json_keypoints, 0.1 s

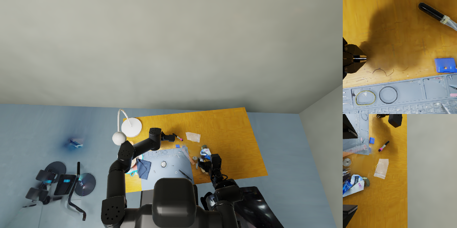R 353 -233 237, 78 11 -62, 14 -99 -1, 107. L 501 107 13, 0 0 -100, -100 3 0, 1. Camera 75 17 1391, 45 -1 -89, 2 -100 2
{"right": {"points": [259.6, -246.4, 311.0, 344.5, -170.0, 237.5, 361.9, -296.2, 236.8]}, "left": {"points": [500.7, 107.1, 133.0, 490.7, 107.5, 12.9, 511.5, 106.9, 13.0]}}

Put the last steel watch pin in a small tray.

{"left": {"points": [500.0, 105.9, 135.6, 490.4, 106.3, 15.6, 510.4, 105.8, 15.7]}}
